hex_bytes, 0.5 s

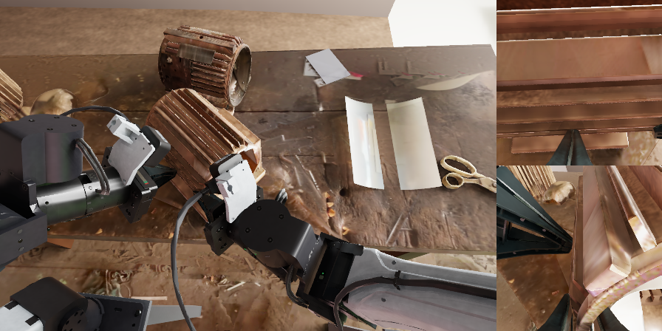R -95 420 164, -73 29 61, 68 27 68, 15. L -156 412 200, 56 66 51, 67 1 -75, 0. Camera 554, -5 89 46, 100 5 0

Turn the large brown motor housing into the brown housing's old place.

80D8E977193C7AB7A7FFF8468B885C8E580B76DFFF
